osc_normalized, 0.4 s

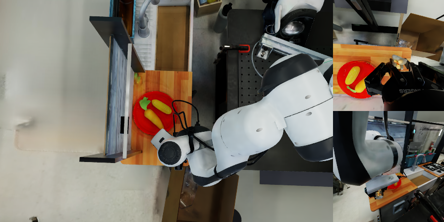R 491 271 45, -12 1 -99, -12 99 2, 44. Camera 547 225 1275, 1 -9 -100, -100 -7 0

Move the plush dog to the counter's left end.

[-0.010, 0.000, -0.068, 0.000, 0.000, 0.000, 0.90]
